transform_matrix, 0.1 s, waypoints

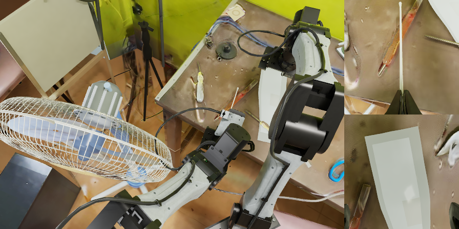R 339 -561 101, 21 -25 -94, -77 -64 0, 97. L 252 -314 66, 57 -57 -59, -73 -69 -3, 3. Camera 14 -34 796, 42 -20 -88, -42 -91 0
right matrix: 0.605 -0.767 0.212 0.339 -0.725 -0.641 -0.253 -0.561 0.330 0.000 -0.944 0.101; gripper: 0.097
left matrix: 0.383 -0.726 0.571 0.252 -0.445 -0.687 -0.574 -0.314 0.809 -0.034 -0.586 0.066; gripper: 0.003

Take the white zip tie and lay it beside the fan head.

right matrix: 0.704 -0.640 0.307 0.376 -0.588 -0.768 -0.254 -0.597 0.399 -0.002 -0.917 0.059; gripper: 0.098
left matrix: 0.447 -0.464 0.765 0.278 -0.258 -0.885 -0.387 -0.283 0.857 -0.025 -0.515 0.067; gripper: 0.000
